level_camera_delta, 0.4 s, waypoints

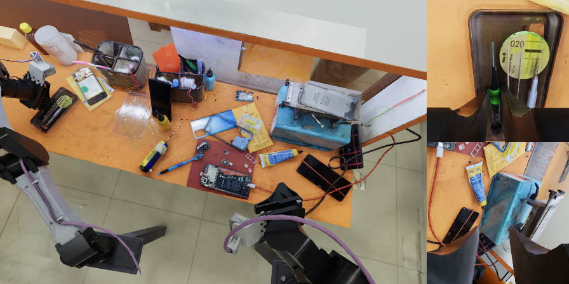R 161 573 42, -20 70 68, -13 -71 69, 36. L -591 755 370, 21 92 33, 85 -1 -53, 13. Camera 774, 0 96 29, 100 0 0

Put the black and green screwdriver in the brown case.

R500500500500500500501 L491497497499499502487
